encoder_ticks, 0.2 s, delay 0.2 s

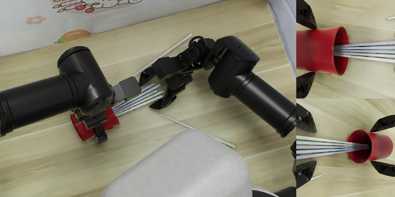R joints -13 -28 31 -91 16 11 72, 363 -60 13, -7 67 -74, 99 10 -1, 64. L joints -88 18 -117 -97 84 71 5, 342 116 33, -2 14 -99, -99 -11 0, 92. Camera 142 17 1126, 19 -7 -98, -35 -94 0
1898,1727,2397,1014,2225,2177,2867,64,1045,2250,713,943,3008,2857,2106,92

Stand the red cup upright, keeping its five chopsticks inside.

1896,1731,2399,1025,2226,2168,2862,64,1045,2251,712,943,3008,2856,2106,92
